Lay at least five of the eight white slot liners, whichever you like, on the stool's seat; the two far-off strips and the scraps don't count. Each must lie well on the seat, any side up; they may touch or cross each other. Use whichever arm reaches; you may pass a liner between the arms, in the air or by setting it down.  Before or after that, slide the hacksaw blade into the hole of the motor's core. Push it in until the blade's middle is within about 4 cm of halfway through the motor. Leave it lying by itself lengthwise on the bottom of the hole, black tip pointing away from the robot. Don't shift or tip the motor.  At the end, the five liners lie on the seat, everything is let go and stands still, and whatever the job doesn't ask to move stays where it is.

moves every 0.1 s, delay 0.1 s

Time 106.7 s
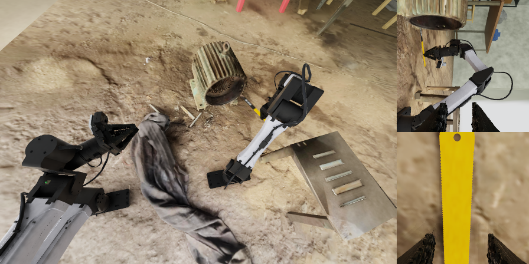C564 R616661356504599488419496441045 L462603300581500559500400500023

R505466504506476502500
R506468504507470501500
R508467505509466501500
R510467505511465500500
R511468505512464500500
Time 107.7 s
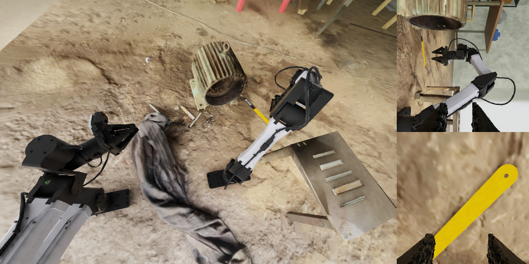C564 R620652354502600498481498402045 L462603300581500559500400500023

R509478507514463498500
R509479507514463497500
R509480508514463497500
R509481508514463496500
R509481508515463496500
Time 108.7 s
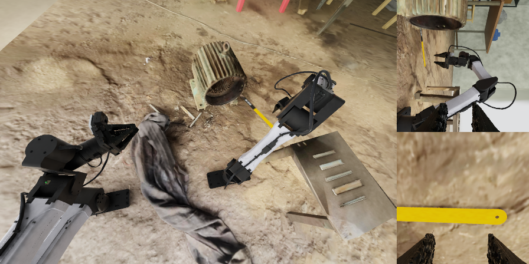C564 R625650349495599510559511420045 L462603300581500559500400500023

R507481507517463494500
R507482507517463494500
R506482507517463493500
R504483506517463493500
R503483505518463493500
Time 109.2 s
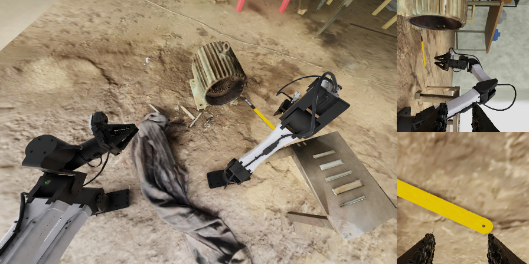C564 R626650347490598516586516452045 L462603300581500559500400500023

R504483505518463493500
R504483505519463493500
R503484505519464493500
R501485504519464493500
R499486503518464493500
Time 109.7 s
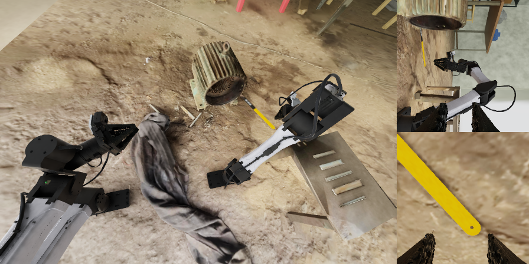C564 R627650344484597521598517493045 L462603300581500559500400500023

R499485503519464493500
R499485503519464493500
R498486502519464493500
R497488501518466493500
R496490501518467494500
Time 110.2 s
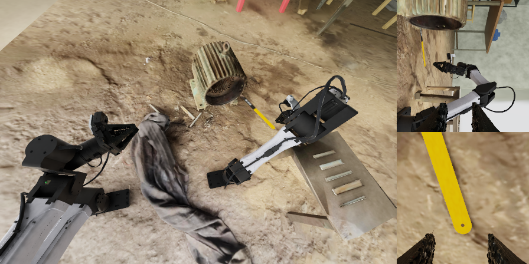C564 R628651341480595525593511535045 L462603300581500559500400500023

R497496502516473495500
R499500504515479495500
R498508505512487497500
R500513508511493498500
R501510509510497499500
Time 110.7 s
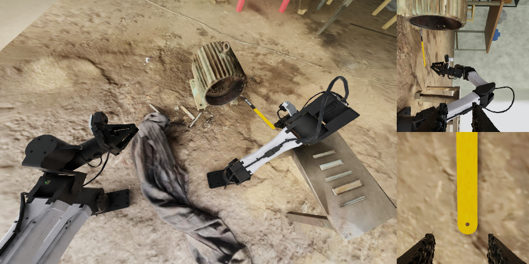C564 R627655338476594525583506556045 L462603300581500559500400500023

R501507509509499500500
R502503509509499500500
R502501509509499500500
R502500509509500500500
R501500509508500501500
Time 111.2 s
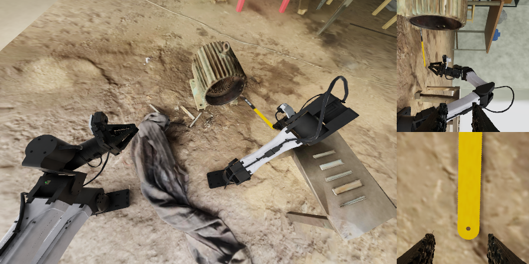C564 R627658338476594526582505557045 L462603300581500559500400500023

R501499509508500501500
R501498509508500501500
R501499508507500501500
R500499506505500501500
R500498504503500500500
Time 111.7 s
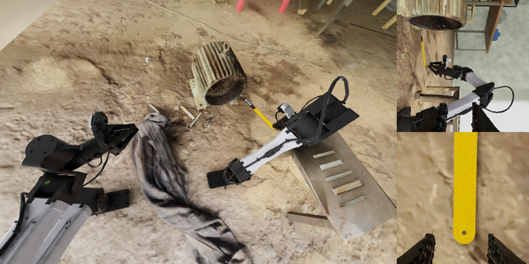C564 R627658340476592531582502557045 L462603300581500559500400500023

R499499502
hold
hold
hold
R500498500
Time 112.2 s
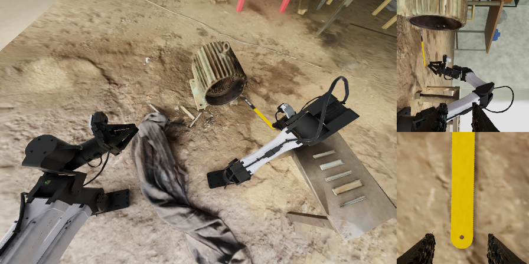C564 R627658341475591533582502557045 L462603300581500559500400500023

hold
R500498500
hold
hold
R501498499
R501498499
R501498499
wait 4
R501501500
R501504500
R501506500
R501508500
R501511500
R501512499
R502514499
R502515500
R502516500
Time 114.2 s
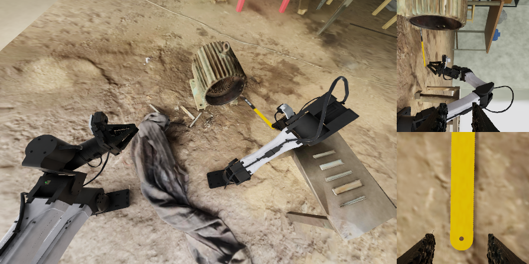C564 R627659341476591533582501557045 L462603300581500559500400500023

R501518499
R500520499
R500521499
R500522499
R500523499
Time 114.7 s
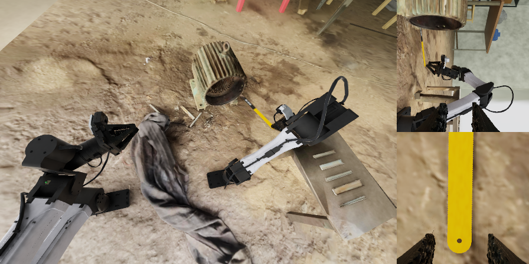C564 R628661341477591534582499557045 L462603300581500559500400500023

R499524498
R499525498498500502500
R499525498498500503500
R499525498498500503500
R498524498498500503500
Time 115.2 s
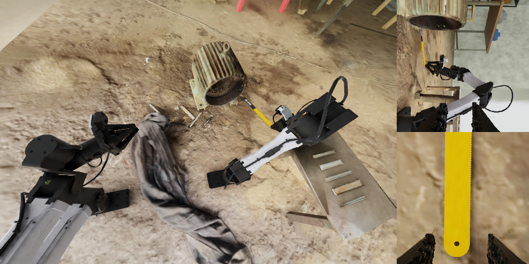C564 R628663341478591534582499557045 L462603300581500559500400500023

R498522498498500503500
R498522498498500503500
R498522498498500503500
R498522498498500503500
R497521497498500503460
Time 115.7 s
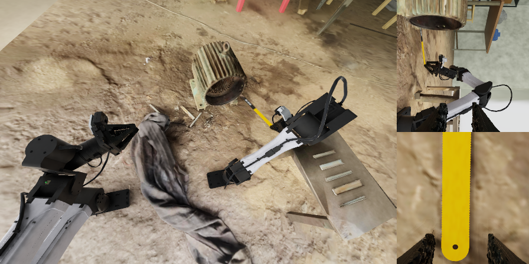C564 R628664341478591534582499557045 L462603300581500559500400500023

R497521497498500503460
R498520497498500503475
R498520497498500503479
R498520497498500503479
R500500500500500500479
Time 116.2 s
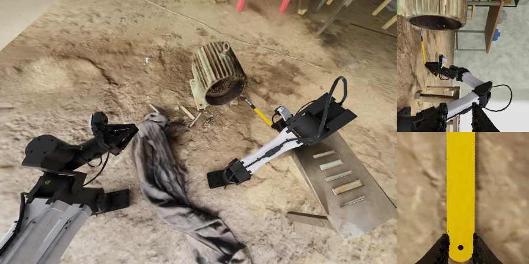C564 R628664341477591535582499557022 L462603300581500559500400500023

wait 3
R499498498
R498496497498500501490
R497487492496500500490
R497478488494500499490
R497463479490501496490
R498447472487501492490
R500432465486501487490
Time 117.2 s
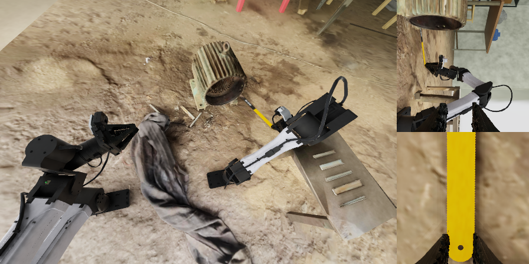C564 R627661338478593529582502557022 L462603300581500559500400500023

R500424461485501483490
R496423459486501483490
R492426457485501484490
R487431456485500485490
R482434454485500486490
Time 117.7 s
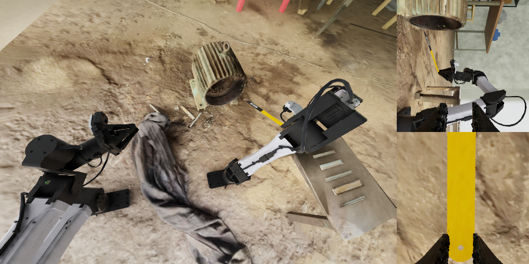C564 R627637325498599514582493557022 L462603300581500559500400500023

R472439455487499488490
R464442458489497490490
R453451466493496493490
R443461471496496498490
R435475482500497503490
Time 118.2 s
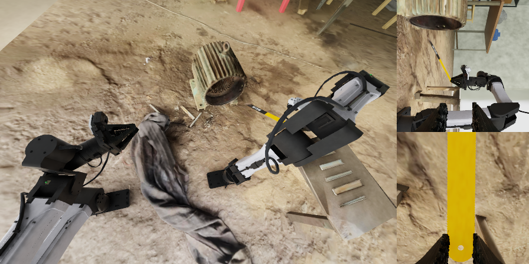C564 R616618314511599507579487560022 L462603300581500559500400500023

R434483491505499505490
R439491501508501506490
R444494508511503507490
R458496509510502506490
R470496507508502505490
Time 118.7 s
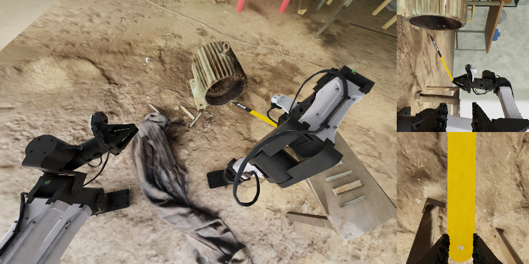C564 R595616314506599512578488562022 L462603300581500559500400500023

R482495504506502503490
R489493503505502502490
R491493502505501501490
R492492502505501500490
R493492502504500500490
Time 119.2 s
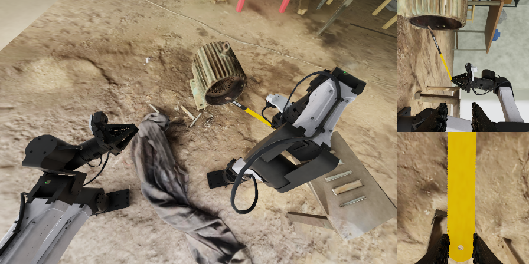C564 R593617314503599514579489560022 L462603300581500559500400500023

R493492502504500500490
R494493502504500500490
R496494501
R498497501
hold
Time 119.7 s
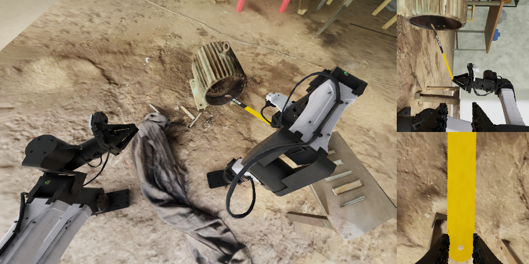C564 R591615315503598518579486560022 L462603300581500559500400500023

hold
hold
R498500504502502501490
R495500508504503502490
R489503516507506504490
R484505522510507505490
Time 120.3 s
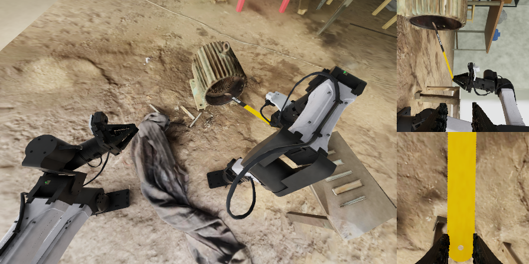C564 R589615316501598520581487558022 L462603300581500559500400500023

R480510528512509506490
R479513533514510506490
R480516536514511506490
R482517537515512506490
R484517538515512505490
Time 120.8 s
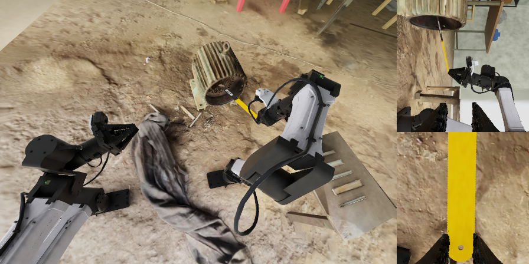C564 R578622325494595529586491550022 L462603300581500559500400500023

R484516539515513505490
R484515541515512505490
R484514542515512505490
R484512543516512505490
R484511545517512505490
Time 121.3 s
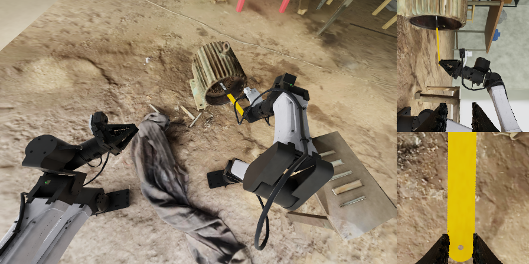C564 R567631334489592538592494539022 L462603300581500559500400500023

R485509547518512506490
R485507549520511506490
R485506550521510506490
R484508550521509507490
R486513546519508507490
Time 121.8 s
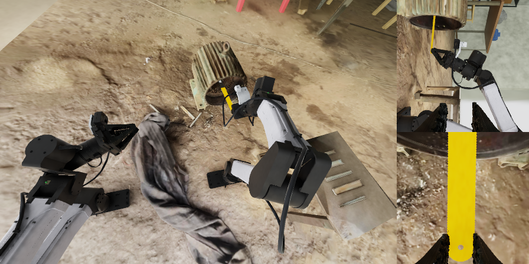C564 R558638346486585552595497530022 L462603300581500559500400500023

R488516541518507506490
R491517534514506504490
R493515530512505503490
R497508530510503501490
R500505529508503499490
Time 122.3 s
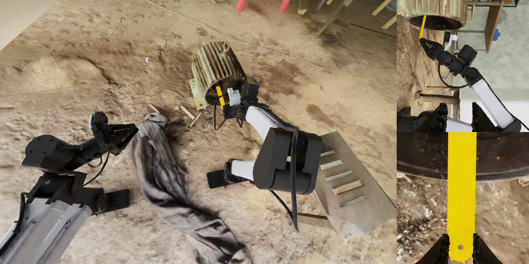C564 R552648352483580557597503525022 L462603300581500559500400500023

R501500528507502498490
R501497527507502498490
R503495524506501497490
R504496522506501497490
R505496518505501497490
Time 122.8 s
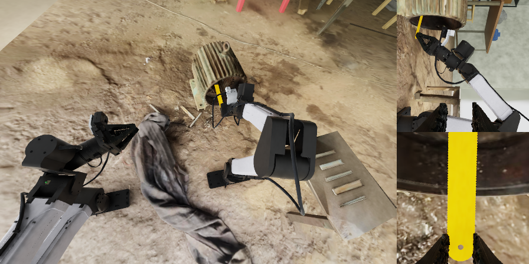C564 R550650356482579558597504525022 L462603300581500559500400500023

R505496517505501496490
R505495515505501497490
R505495515505501497490
R505496514505501497490
R505496514505501497490
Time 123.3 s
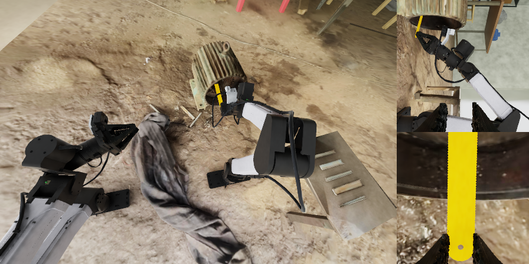C564 R550650357481579558597504525022 L462603300581500559500400500023

R505496513505501497490
R505495510504501497490
R504495507504501497490
R504495505503501498490
R502497503
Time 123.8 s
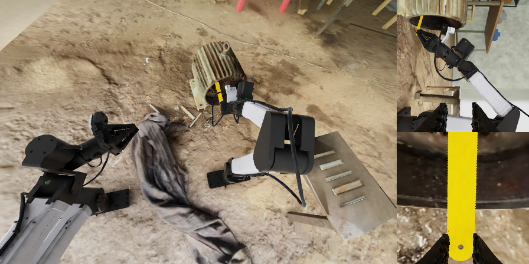C564 R551649360483578561597502524022 L462603300581500559500400500023

R501498502
hold
hold
hold
R500499499500500500525
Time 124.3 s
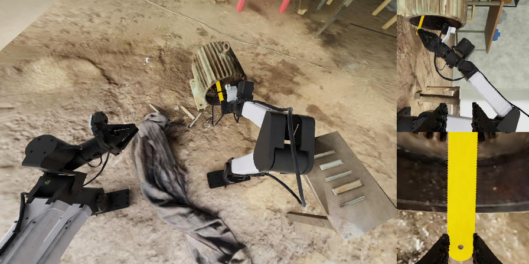C564 R551649360484577561597501524022 L462603300581500559500400500023

R500499500500500500525
R500499499500500500521
hold
hold
hold
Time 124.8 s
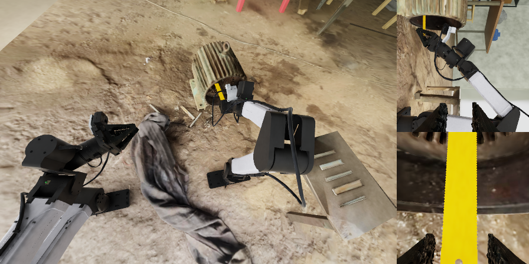C564 R551649361484577562597501524045 L462603300581500559500400500023

R501499495
R501498492
R503496484
R505494476
R508495464
R510501454494500500500
R508506452492499501500
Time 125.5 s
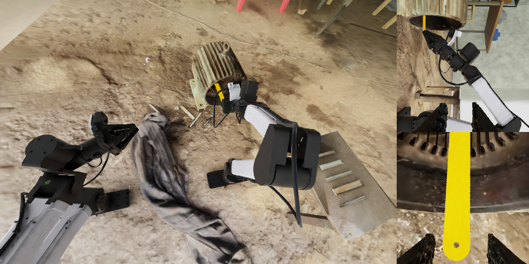C564 R554641357487573567597497522045 L462603300581500559500400500023

R504508454492498502500
R499512461491497503500
R496515467491497503500
R494517475491497504500
R494518479492497504500
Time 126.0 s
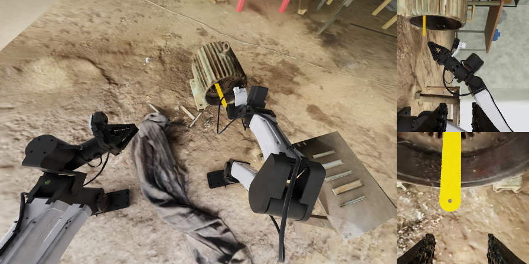C564 R557638348488573567597496522045 L462603300581500559500400500023

R494517482492497504500
R494516484493498504500
R494515485494498504500
R494514485494498504500
R495512487495498503500
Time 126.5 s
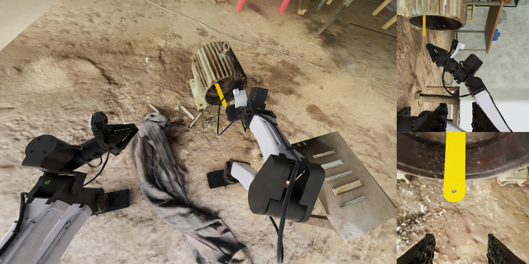C564 R556641346486576564597498523045 L462603300581500559500400500023

R496506492497499502500
R498503496
hold
hold
hold
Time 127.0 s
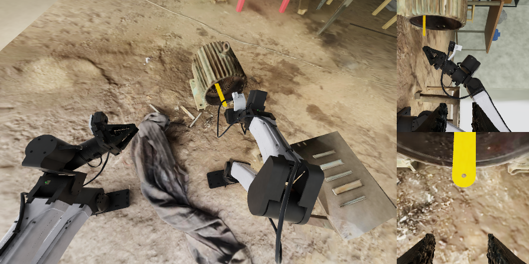C564 R555642343484577562597501524045 L462603300581500559500400500023

hold
hold
hold
hold
hold
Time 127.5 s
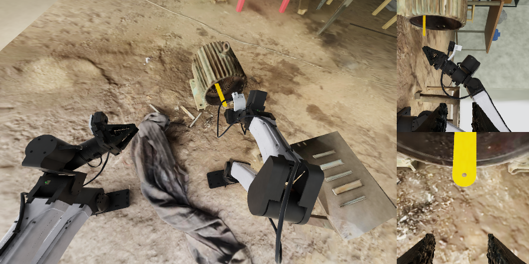C564 R555642343484577561597501524045 L462603300581500559500400500023

hold
hold
hold
hold
hold
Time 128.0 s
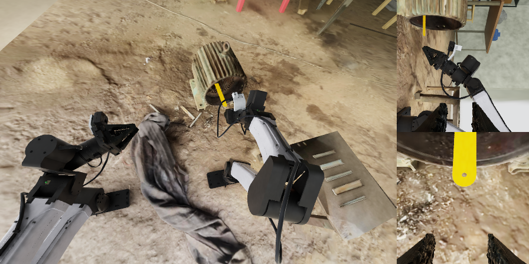C564 R555642343484577561597501524045 L462603300581500559500400500023

hold
hold
hold
hold
hold
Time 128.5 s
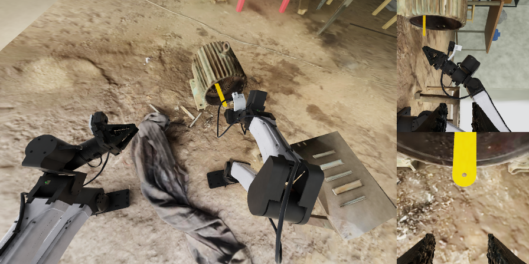C564 R555642343484577561597501524045 L462603300581500559500400500023

done
